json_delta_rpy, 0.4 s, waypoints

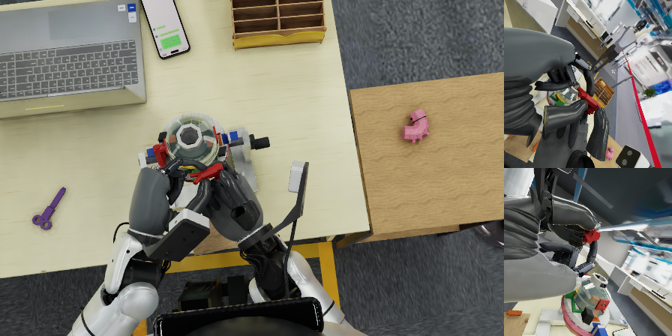R 325 -14 341, 44 48 76, 65 41 -64, 18, tips 66 98 112, 64 117 141, 46 91 76, 21 106 83, 1 113 79. L 314 7 348, 35 -88 -33, -93 -27 -26, 8, tips 58 -116 84, 56 -133 123, 32 -104 59, 13 -114 66, -8 -116 61. Camera 140 -43 1233, 20 -2 -98, -12 -99 0

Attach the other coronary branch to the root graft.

{"right": {"position": {"x": 11.2, "y": -23.2, "z": -38.3}, "rotation": {"roll": 0.1, "pitch": -0.2, "yaw": 0.2}, "grip": 0.35, "thumb": {"thumb_x": 2.3, "thumb_y": -4.9, "thumb_z": 7.5}, "index": {"index_x": 1.9, "index_y": 4.8, "index_z": 1.9}, "middle": {"middle_x": 0.0, "middle_y": 0.1, "middle_z": -0.1}}, "left": {"position": {"x": 0.8, "y": 0.8, "z": -0.3}, "rotation": {"roll": 0.0, "pitch": 0.1, "yaw": 0.3}, "grip": 0.00, "thumb": {"thumb_x": 0.0, "thumb_y": 0.1, "thumb_z": 0.3}, "index": {"index_x": 0.0, "index_y": 0.1, "index_z": -0.1}}}
